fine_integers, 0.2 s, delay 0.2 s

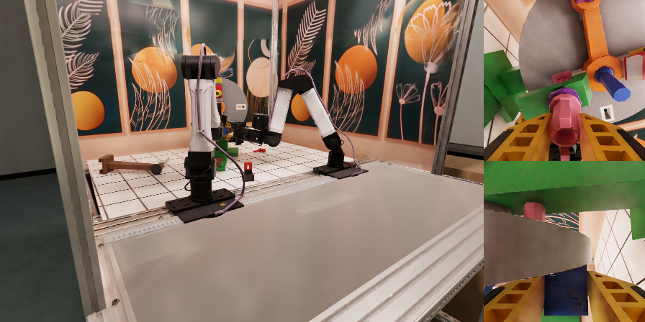R 396 -11 140, 92 39 8, 5 8 -100, 36. L 352 52 185, 83 -55 2, -17 -24 96, 22. Camera -667 608 328, 80 -54 -26, -55 -83 0
39631,-1105,14046,-12744,8936,-8896,3582,35189,5184,18458,15501,5534,9994,2179

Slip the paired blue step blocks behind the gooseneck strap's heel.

39881,-724,14042,-12743,8943,-8880,2536,35184,5189,18447,15509,5540,9994,1150
